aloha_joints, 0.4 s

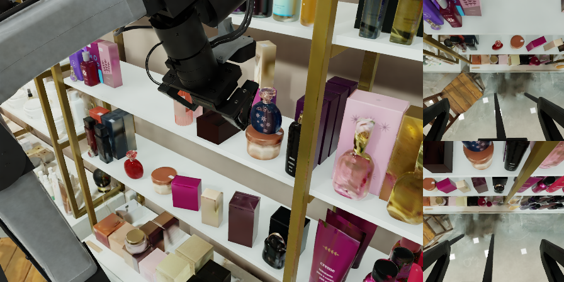R joints -12 78 97 -83 -7 -11, 282 -291 214, 47 2 -88, 0 -100 -2, 98. L joints 12 77 99 -84 6 10, 275 290 223, 48 -1 -88, 0 -100 1, 98. Camera -127 -621 487, 65 54 -53, 64 -77 -1
[0.211, 1.335, 1.723, -1.467, 0.113, 0.179, 1.00, -0.217, 1.356, 1.698, -1.440, -0.120, -0.186, 1.00]

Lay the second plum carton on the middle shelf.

[0.217, 1.335, 1.556, -1.272, 0.131, 0.199, 1.00, -0.202, 1.366, 1.542, -1.254, -0.132, -0.200, 1.00]
